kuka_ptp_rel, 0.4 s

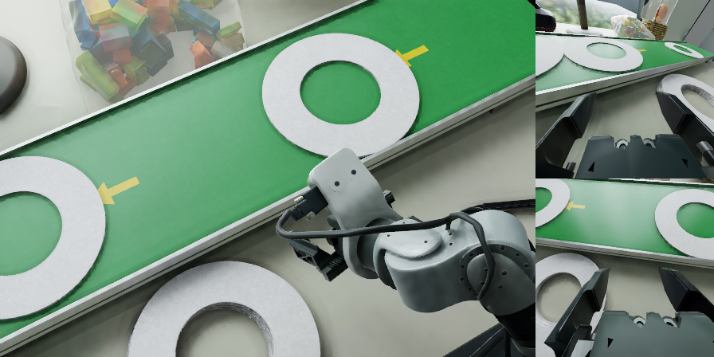R joints -14 -38 -6 -34 83 73 -46, 297 -166 81, 74 10 -67, 14 -99 1, 66. L joints 3 27 11 -10 -26 23 -38, 305 164 51, 80 -53 -28, -50 -85 19, 83. Camera 64 26 673, 44 -25 -86, -49 -87 0

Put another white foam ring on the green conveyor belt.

R: PTP_REL {A1 2.68, A2 -0.54, A3 8.75, A4 -4.77, A5 -6.29, A6 -3.70, A7 5.57}
R: GRIP(67.0)
L: GRIP(83.2)
